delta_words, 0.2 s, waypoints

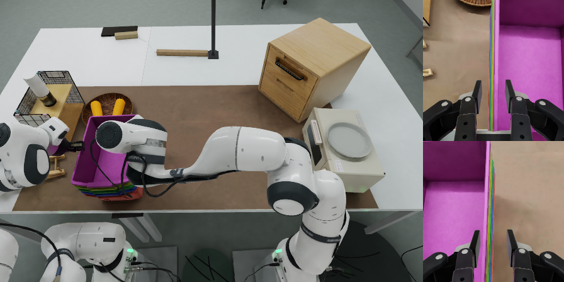R -289 795 533, -12 86 50, 99 9 8, 34. L -522 820 519, 6 89 45, 99 -10 7, 33. Camera 1078, 0 83 56, 100 0 0

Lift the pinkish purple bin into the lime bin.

R right 87 up 67 away 19 tipnear 5 ccw 1 tipright 2 open 35 L left 28 up 77 away 3 tipnear 5 cw 1 open 36
